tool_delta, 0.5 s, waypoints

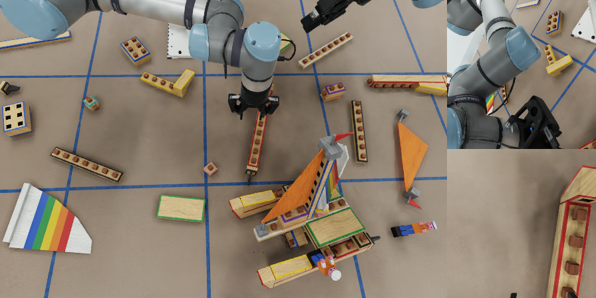R 118 746 446, 5 100 1, 100 -5 -7, 54. L 221 492 548, -77 58 -28, 39 77 51, 53. Camera 816, 4 91 41, 100 -5 0

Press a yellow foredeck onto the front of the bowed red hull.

R541348460464484437499 L500500500500500500501
